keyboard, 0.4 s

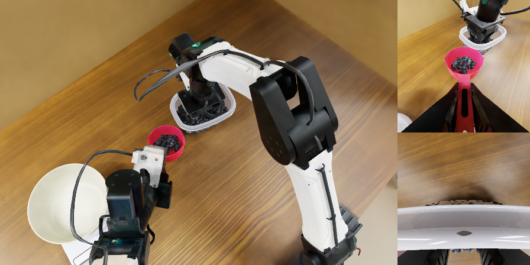R 3 722 405, -3 100 6, 90 0 44, 28. L -94 661 226, 17 56 81, 98 0 -20, 19. Camera 745, 0 90 43, 100 0 0

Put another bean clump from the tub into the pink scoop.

R> r3 i1 x9 L> x19
